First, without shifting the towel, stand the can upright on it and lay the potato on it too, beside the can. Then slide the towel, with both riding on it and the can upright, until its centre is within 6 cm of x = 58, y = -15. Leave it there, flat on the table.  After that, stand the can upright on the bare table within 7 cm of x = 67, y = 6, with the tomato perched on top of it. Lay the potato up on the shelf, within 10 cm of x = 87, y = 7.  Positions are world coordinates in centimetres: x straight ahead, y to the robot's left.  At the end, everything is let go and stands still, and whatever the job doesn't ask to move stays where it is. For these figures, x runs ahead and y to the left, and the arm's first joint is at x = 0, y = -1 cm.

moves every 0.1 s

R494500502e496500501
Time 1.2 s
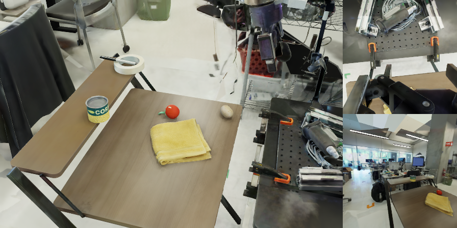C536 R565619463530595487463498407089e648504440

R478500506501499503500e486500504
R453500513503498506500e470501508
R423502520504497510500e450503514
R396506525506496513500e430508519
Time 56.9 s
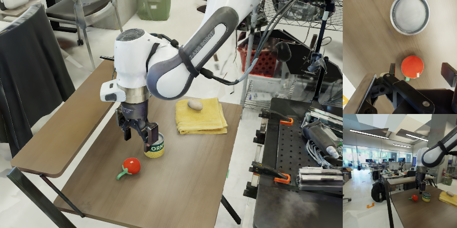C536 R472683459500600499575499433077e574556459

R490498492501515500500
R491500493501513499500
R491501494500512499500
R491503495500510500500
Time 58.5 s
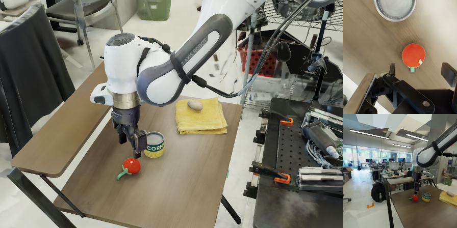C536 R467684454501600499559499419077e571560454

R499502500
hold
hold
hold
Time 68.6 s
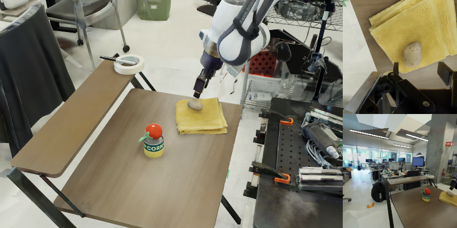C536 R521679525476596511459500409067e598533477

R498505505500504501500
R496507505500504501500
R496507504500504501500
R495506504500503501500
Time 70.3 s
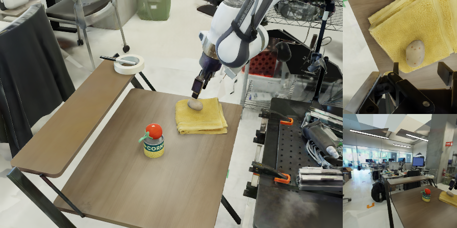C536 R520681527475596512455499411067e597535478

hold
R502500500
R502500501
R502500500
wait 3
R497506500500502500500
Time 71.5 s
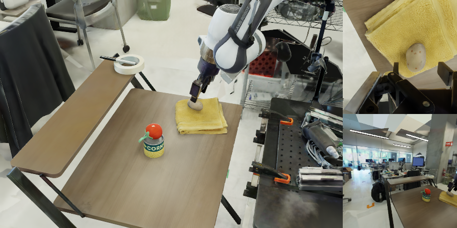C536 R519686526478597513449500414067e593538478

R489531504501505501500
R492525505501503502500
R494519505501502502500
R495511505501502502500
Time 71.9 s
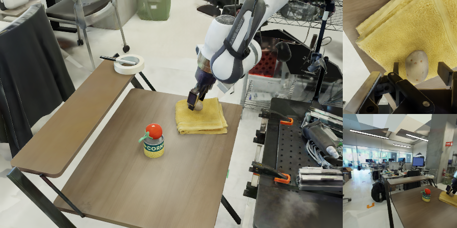C536 R518693526478597514447500415067e589544478

R495505505
R495501504
R495500503
R496500502500502502460
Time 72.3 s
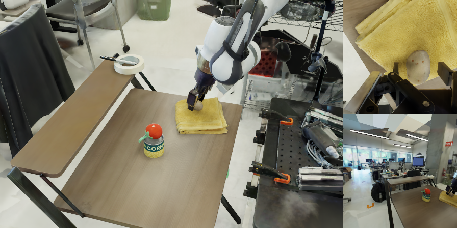C536 R518694527478597514447500415066e588545478

R497500502500501502460
R497501502500501502460
R498501501500500501460
R498501500500499501460
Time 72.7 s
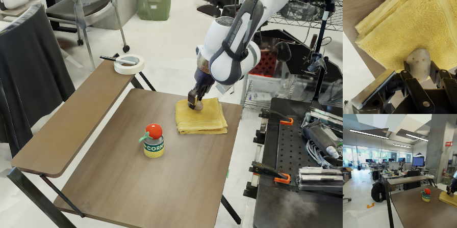C536 R517694528477596515445500416032e588545478

R499501499500499500464
R495485497500499500473
R491469496500499500473
R481454491500499500473
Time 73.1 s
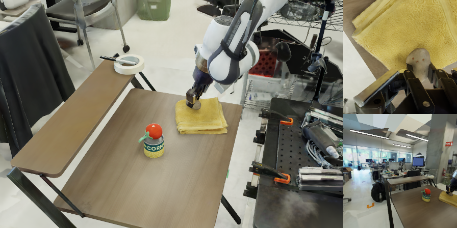C536 R514691528475596516446500416028e588544477

R474443485
R471447481
R469455478499501498490
R474468480
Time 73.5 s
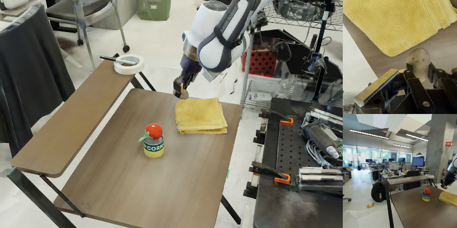C536 R502678523473595516448499415028e588539471

R474478482499501498490
R472484484499502497490
R473486487499502497490
R469487487499502497490
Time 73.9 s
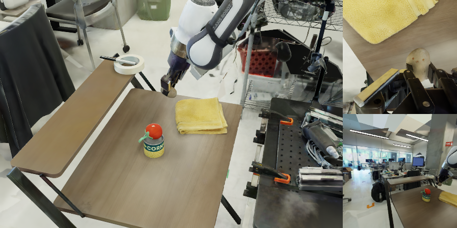C536 R492672517472595515448499414028e586538465

R466489487
R467492489500502498490
R465493489
R464493489501501497490
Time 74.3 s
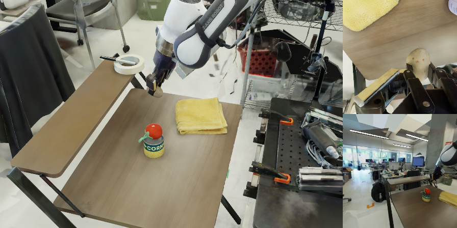C536 R481669511471594515449498414028e583541461

R466493491501501497490
R464492491501501497490
R463492491502502497490
R466493493502502497490
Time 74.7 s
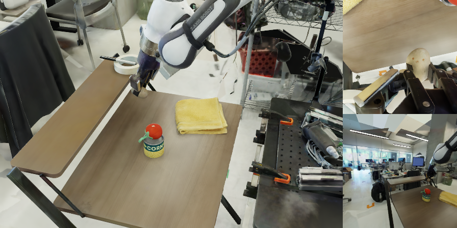C536 R469666506470594514449497414028e579545458

R464492492502502497490
R463492492502502497490
R465492495502502497490
R463492495503501497490
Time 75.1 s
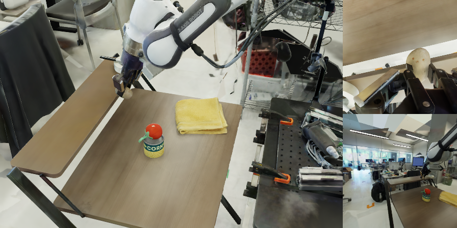C536 R457663500469594514450496414028e575550456

R462493495503501497490
R464494496503502497490
R465499496503502497490
R469503498504502497490
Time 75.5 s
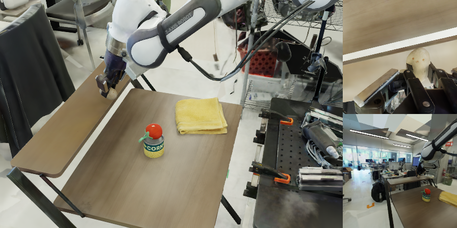C536 R446660495468594513451496413028e572558454

R473506500504502497490
R478507503504503497490
R482506505504503497490
R489507508504503497490
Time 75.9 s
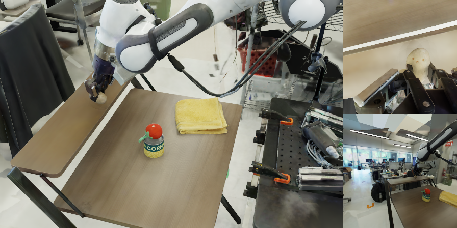C536 R439662492468594514451496413028e569567454

R495507509504503497490
R499508510504503497490
R502509510503503497490
R503508510503503497490
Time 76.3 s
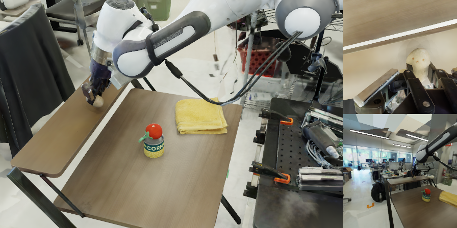C536 R437665492468594514451496413028e568572454

R503508510503503497490
R504505510503503497490
R504502511503503497490
R504500511503503497490
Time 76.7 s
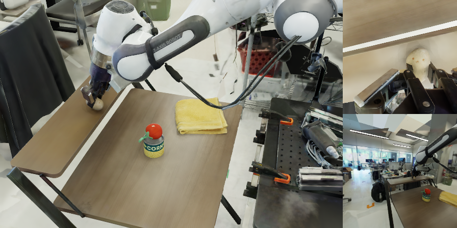C536 R436667492468594514451496413028e568574454

R505498511503503497490
R505498511503503497490
R506499511503503496490
R505499509502502497490
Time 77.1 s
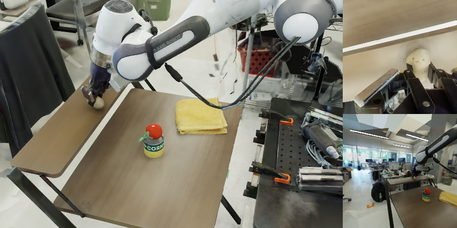C536 R437667494469594516450499414028e567574454

R503499506
R502500503
hold
hold
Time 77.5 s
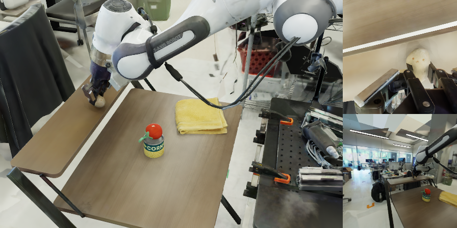C536 R438667495471594517449500414028e567574454

hold
hold
hold
R500500499500500500539
R500499499500500500539
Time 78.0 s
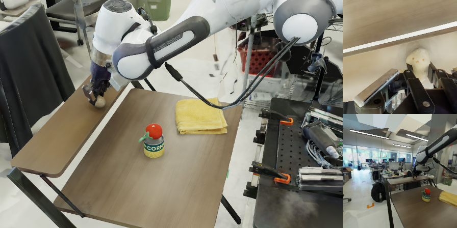C536 R438667495471594517449500414032e567574454

R500499499500500500539
R500499499500500500531
R501492498500500500522
R503484498500500500513
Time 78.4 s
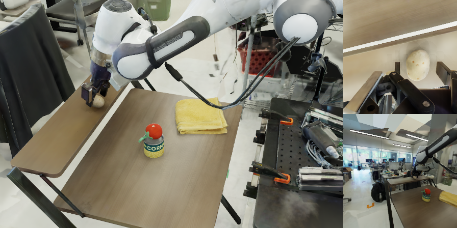C536 R437667495471594518449500414066e568574454

R508473496
R513464494
R522460492
R530460489
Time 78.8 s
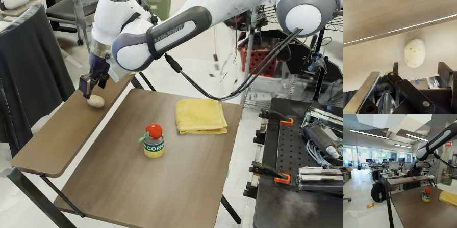C536 R437658495469593518449500414068e569568454

R534465488
R536471488
R533478489
R530484491
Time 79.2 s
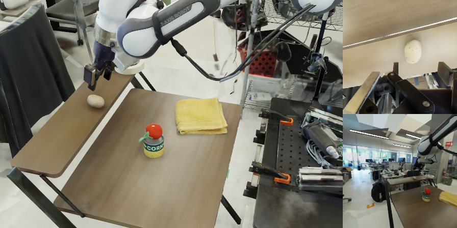C536 R443650492471594517449500414068e572557452

R524490494
R519494496
R514496497
R511496498
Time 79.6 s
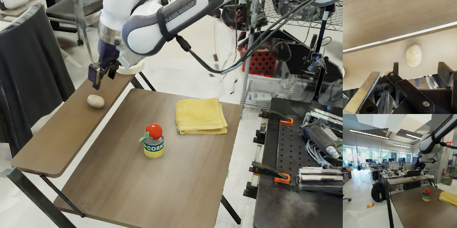C536 R446649491472595517449500414068e574552451

R509496498
R508495498
R510498497
R512503498
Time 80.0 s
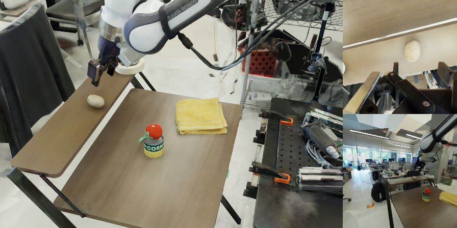C536 R446646491469594518449500414068e574550450

R511508499
R508509500
R504508501
R500504500
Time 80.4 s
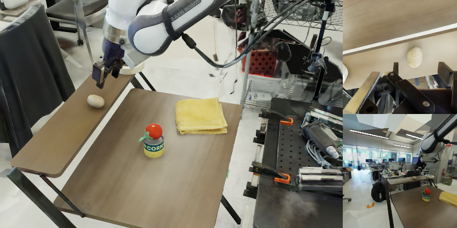C536 R449648491471594517449500414068e575548450

R498501500
R497499500
R496499500
R497499500
R497499500
R497499500
R497499500
R497500501
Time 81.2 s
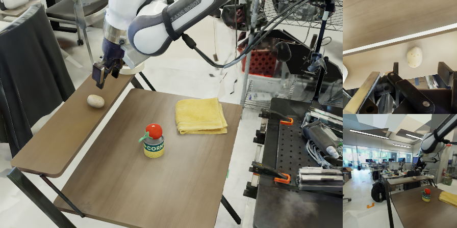C536 R449648491471594518449500414068e575548450

R498501500
R499502500
R499502500
R499502500
R499502500
R499502500
R499503500
R499502500
R500502500
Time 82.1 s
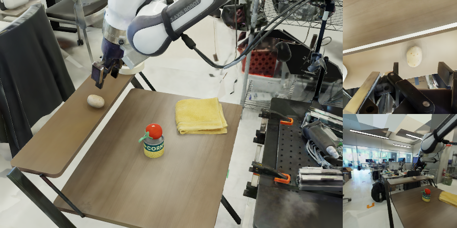C536 R448648491470594518449500414068e575548450

hold
hold
hold
hold
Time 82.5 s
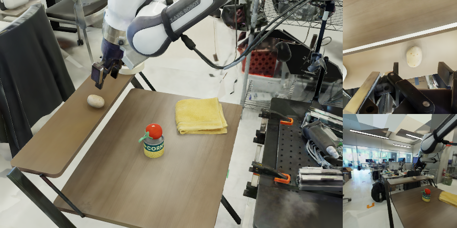C536 R448648491470594518449500414068e575549450

hold
hold
hold
hold
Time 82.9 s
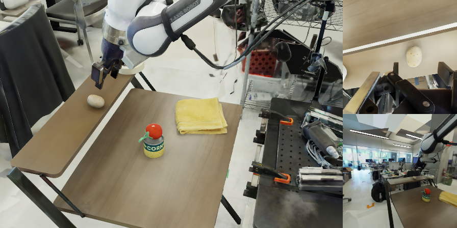C536 R448648491470594518449500414068e575549450

done
